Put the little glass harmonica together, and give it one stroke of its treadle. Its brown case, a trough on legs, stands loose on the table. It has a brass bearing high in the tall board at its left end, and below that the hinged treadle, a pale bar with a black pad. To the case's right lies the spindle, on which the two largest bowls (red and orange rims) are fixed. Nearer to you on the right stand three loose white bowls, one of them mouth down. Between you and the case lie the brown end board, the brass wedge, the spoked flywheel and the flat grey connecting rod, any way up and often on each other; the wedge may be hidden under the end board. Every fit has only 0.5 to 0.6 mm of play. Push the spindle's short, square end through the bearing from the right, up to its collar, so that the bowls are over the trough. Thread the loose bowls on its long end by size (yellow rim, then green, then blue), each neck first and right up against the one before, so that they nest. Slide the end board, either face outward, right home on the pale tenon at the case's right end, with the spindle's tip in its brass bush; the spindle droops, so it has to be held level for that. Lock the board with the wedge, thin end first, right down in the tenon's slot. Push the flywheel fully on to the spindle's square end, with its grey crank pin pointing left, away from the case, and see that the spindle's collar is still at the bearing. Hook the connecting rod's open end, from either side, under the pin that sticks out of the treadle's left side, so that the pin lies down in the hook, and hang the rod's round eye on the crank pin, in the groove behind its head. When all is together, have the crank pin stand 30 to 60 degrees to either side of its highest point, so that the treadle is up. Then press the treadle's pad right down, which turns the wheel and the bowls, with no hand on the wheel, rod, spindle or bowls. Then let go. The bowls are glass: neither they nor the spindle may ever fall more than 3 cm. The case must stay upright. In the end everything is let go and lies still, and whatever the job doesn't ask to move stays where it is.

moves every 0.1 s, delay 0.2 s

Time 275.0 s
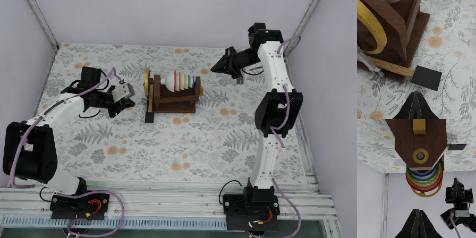C560 R531681408422562509491503400000 L459703382574561528534501406000

hold
hold
hold
hold
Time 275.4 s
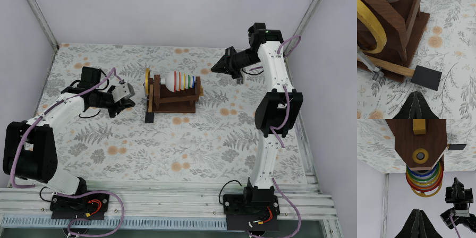C560 R531681408422562509491503400000 L459703382574561528534501406000

hold
hold
hold
hold
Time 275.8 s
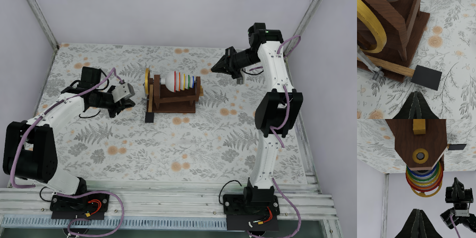C560 R531681408422562509491503400000 L459703382574561528534501406000

done
